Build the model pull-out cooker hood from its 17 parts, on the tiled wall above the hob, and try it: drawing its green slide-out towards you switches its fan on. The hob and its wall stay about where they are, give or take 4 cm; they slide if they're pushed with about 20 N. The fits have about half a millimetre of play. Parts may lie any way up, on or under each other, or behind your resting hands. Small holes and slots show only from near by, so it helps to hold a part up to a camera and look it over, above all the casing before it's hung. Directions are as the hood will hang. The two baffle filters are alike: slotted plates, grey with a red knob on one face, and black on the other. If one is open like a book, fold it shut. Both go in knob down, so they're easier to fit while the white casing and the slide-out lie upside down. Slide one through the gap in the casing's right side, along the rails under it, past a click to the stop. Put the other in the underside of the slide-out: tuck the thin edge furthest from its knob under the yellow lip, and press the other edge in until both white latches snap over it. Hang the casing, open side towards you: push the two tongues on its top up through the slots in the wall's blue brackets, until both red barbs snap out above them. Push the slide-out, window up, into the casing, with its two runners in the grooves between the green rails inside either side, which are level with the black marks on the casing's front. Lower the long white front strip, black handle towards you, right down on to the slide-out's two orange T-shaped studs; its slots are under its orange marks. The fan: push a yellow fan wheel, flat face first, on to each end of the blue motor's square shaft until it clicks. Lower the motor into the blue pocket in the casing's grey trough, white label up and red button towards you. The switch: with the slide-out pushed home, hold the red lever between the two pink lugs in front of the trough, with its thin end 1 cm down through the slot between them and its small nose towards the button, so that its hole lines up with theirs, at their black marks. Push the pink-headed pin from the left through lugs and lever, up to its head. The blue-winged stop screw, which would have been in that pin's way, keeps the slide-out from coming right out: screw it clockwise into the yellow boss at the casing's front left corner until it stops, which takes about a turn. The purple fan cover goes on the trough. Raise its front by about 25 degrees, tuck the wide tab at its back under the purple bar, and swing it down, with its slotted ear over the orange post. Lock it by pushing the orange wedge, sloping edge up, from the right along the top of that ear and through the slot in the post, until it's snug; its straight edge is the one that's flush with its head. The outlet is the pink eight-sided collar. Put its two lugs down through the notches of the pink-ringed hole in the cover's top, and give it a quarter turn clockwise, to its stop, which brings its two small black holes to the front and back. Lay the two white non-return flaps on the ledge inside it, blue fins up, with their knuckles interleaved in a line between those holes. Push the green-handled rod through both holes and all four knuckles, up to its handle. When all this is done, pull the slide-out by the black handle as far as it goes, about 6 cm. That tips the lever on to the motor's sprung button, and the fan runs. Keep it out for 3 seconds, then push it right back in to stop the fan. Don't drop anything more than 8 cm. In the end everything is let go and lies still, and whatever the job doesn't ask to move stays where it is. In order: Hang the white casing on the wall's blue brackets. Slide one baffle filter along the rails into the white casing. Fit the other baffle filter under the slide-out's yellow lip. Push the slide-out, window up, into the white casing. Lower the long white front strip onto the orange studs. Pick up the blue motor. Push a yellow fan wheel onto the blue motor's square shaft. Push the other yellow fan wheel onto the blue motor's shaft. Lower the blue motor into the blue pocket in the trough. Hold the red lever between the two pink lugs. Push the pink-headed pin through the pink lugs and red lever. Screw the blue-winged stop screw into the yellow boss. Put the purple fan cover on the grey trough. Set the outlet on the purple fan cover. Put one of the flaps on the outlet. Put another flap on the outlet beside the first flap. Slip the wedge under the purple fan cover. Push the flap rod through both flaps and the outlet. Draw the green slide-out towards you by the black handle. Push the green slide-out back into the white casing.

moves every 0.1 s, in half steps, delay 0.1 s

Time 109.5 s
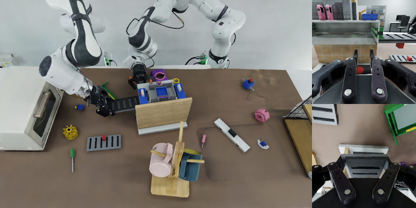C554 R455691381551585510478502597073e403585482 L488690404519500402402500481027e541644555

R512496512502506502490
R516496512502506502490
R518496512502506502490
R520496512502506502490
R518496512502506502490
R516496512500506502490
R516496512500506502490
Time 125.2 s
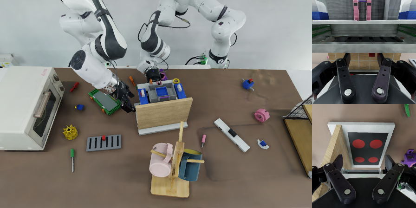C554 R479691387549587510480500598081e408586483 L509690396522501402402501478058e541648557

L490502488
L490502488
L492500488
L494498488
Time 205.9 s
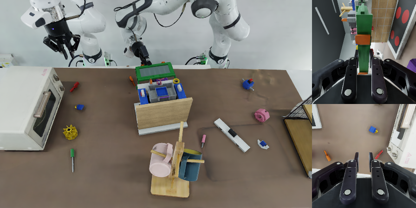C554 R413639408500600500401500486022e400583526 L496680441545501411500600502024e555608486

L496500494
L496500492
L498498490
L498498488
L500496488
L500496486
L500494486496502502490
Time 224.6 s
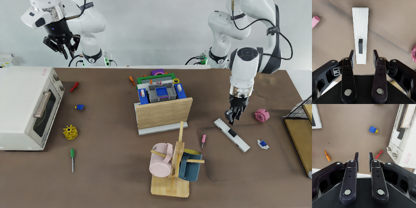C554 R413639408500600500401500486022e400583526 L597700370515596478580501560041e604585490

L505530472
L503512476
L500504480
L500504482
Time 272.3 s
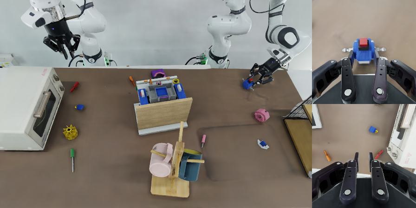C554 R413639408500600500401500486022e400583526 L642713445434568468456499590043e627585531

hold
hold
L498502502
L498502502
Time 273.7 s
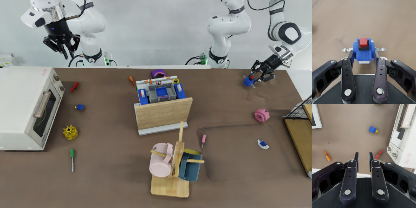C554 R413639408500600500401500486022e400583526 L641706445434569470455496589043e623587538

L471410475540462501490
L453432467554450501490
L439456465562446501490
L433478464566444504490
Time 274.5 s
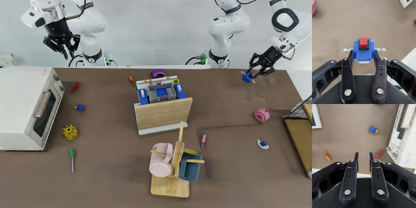C554 R413639408500600500401500486022e400583526 L628689437449584482419459541043e608588546

L433506444570440512490
L433514440572442514490
L431522436574442514490
L430528432574442516490
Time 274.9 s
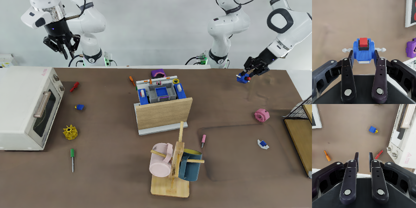C554 R413639408500600500401500486022e400583526 L618686431453588495412453491043e606586538

L428532430576442518490
L426538430576442518490
L424540430576442518490
L422546430576442518490
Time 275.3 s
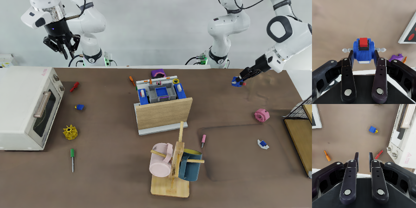C554 R413639408500600500401500486022e400583526 L611688426451587507422460452043e607582525

L418550430576442518490
L420560432574442518490
L419570434572444520490
L431584444560456517490
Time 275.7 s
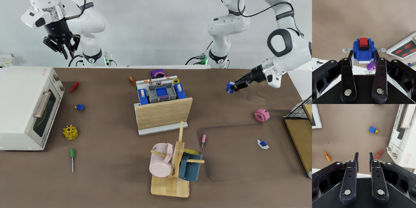C554 R413639408500600500401500486022e400583526 L601693418443580520448484416043e610582506

L441594455548466517490
L455596465532480517490
L463596473520490514490
L471574475510494512490
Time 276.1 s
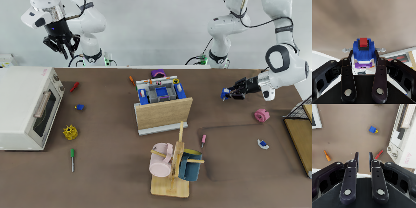C554 R413639408500600500401500486022e400583526 L598702415438575525460498408043e613583494

L471554477506496510490
L471536477504498510490
L471528477502498510490
L471528477502498510490
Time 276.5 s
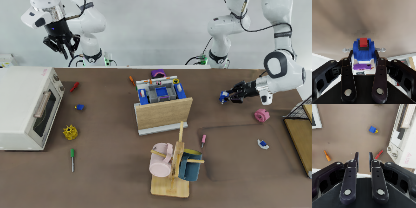C554 R413639408500600500401500486022e400583526 L598706415438574526462500408043e614585490

L470530479502498510490
L476532485504500508490
L486530492504502508490
L496526496504502506490
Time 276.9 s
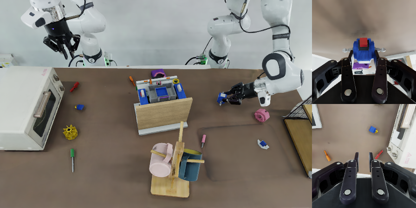C554 R413639408500600500401500486022e400583526 L594707413435572525463499407043e614585488

L502516498
L504506502
L502496504
L498490506
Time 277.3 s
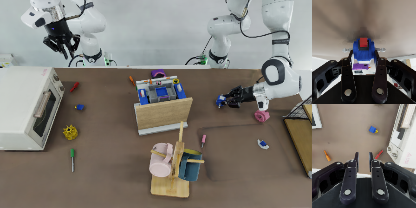C554 R413639408500600500401500486022e400583526 L594711412434570527463500407043e615587483

L498488506
L498488506
L498490508
L498490508
L498490508
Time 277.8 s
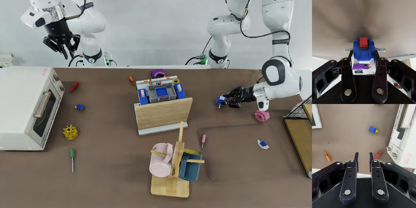C554 R413639408500600500401500486022e400583526 L594711412434570527462500407043e615587483

L498492506
L500494506
L500498506
L500502506
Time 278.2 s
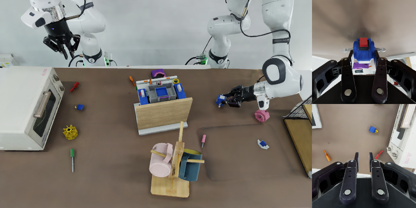C554 R413639408500600500401500486022e400583526 L594709412434570527462499408043e615587484

L500504506
L502504504
hold
hold
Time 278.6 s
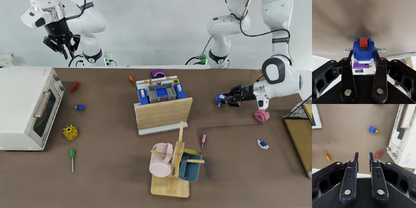C554 R413639408500600500401500486022e400583526 L594709413434570527462500408043e615587484

L502502496
hold
hold
hold
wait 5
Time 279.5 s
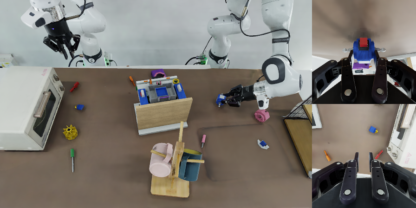C554 R413639408500600500401500486022e400583526 L594710412434570526462499407043e615587484

hold
L500510500
L500520498
L500526500
L498530500
L498526500
L496522498
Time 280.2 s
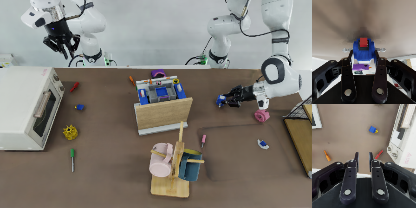C554 R413639408500600500401500486022e400583526 L595711413435571526463500407043e615587484

L496520496
L496520496
L496518496
L496518496
L496512496
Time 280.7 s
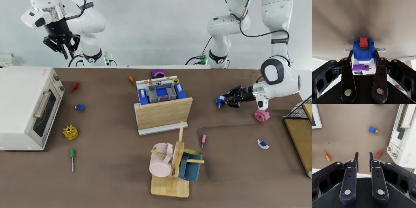C554 R413639408500600500401500486022e400583526 L595712413434571526463500407043e615587484

L496512496
L496512496
L496512496
L496512496
L496512496
L496512496
L496512496
L496512496
L496512496
L498506498
L500500500500500500490
L500500500500500500514
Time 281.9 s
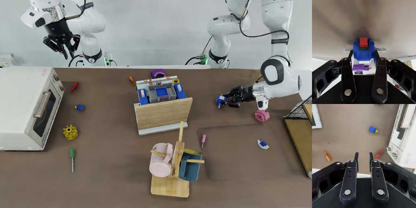C554 R413639408500600500401500486022e400583526 L595712413434571526463500407043e615587484

L500500500500500500508
L500500500500500500508
hold
hold
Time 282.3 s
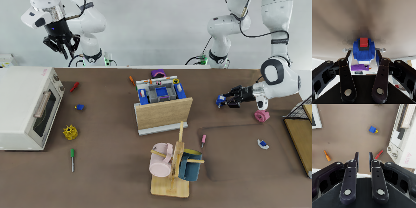C554 R413639408500600500401500486022e400583526 L595712413434571526463500407051e615587484

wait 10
L506490496
L514484494
L524474493
L530464493
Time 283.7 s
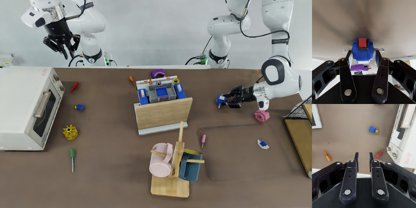C554 R413639408500600500401500486022e400583526 L596711411434571525464499407051e615587483

L530454495500518498500
L530448495498536496500
L518454498494560492500
L506462498492578490500
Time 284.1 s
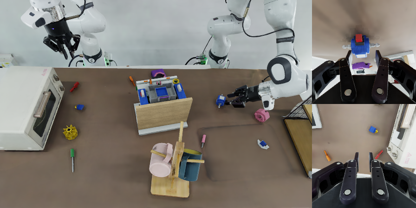C554 R413639408500600500401500486022e400583526 L599706409436572528456496410051e615587483

L494474496492588490500
L488486494492594488500
L488494492492596488500
L492496490492596488500
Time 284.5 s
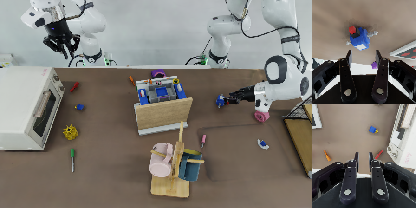C554 R413639408500600500401500486022e400583526 L595700408458578546420491441051e612588480

L494494490492594488516
L496492490492592486516
L498490490490592486515
L500490492490592486500
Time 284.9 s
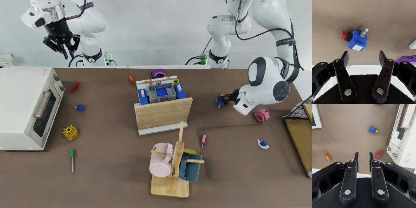C554 R413639408500600500401500486022e400583526 L590699406485583553401492485067e608590477

L502496494490590486500
L504500496490588486500
L516516504492564488500
L524528513494540490500
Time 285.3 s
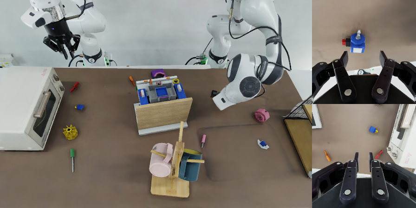C554 R413639408500600500401500486022e400583526 L587700405511586550404496528067e603590477

L534526515496522492500
L538516513496512492500
L536504509496508492500
L534496505496506492500
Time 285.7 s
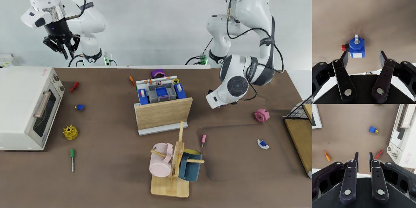C554 R413639408500600500401500486022e400583526 L587703407514586548406496535067e602590477

L532492503496506492500
L532492503496504492500
L526492505496504494500
L518494506
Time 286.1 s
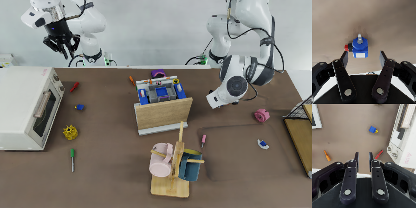C554 R413639408500600500401500486022e400583526 L589703406518586547407499537067e603589478

L510494506
L504498504
hold
hold
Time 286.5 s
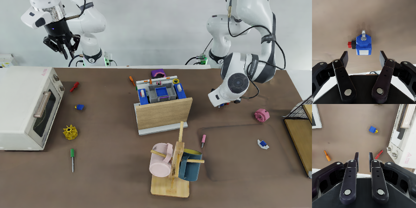C554 R413639408500600500401500486022e400583526 L591702407519587546407500537067e603589480

L498502498
L498502498
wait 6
L502516504502498500500
L508530510
L510538514
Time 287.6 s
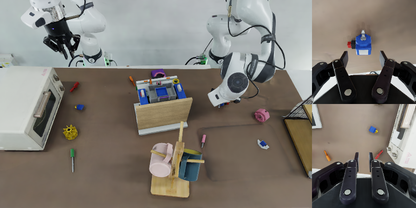C554 R413639408500600500401500486022e400583526 L591703408519587546407500537067e603588480

L512544516
L510540516
L510536516
L508532512
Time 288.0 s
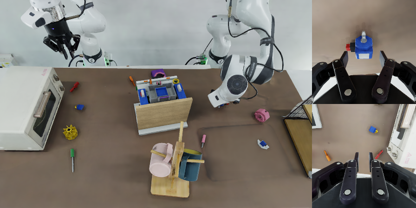C554 R413639408500600500401500486022e400583526 L592708410518587547407500537067e603588480

L508530510
L506522506
L506514502
L504510500
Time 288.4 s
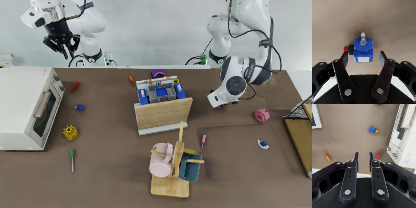C554 R413639408500600500401500486022e400583526 L593711412518587547407499537067e603588480

L504508498
L504508498
L504508498
L504506498
L502506498
